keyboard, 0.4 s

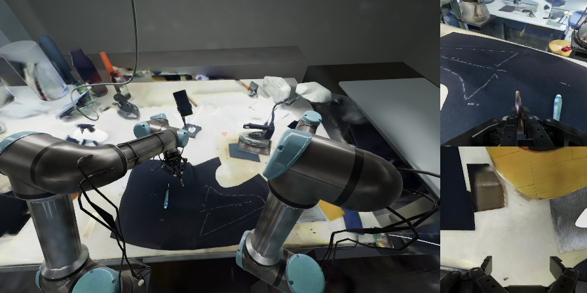R 341 822 592, -8 100 3, -14 2 -99, 87. L -214 817 491, 28 74 -61, -89 -4 -45, 10. Camera 907, -1 76 65, 100 1 0

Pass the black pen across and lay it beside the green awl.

R> d66 f23 w25 k1 q6 l3 L> a77 f31 s28 k3 e14 l2 x10
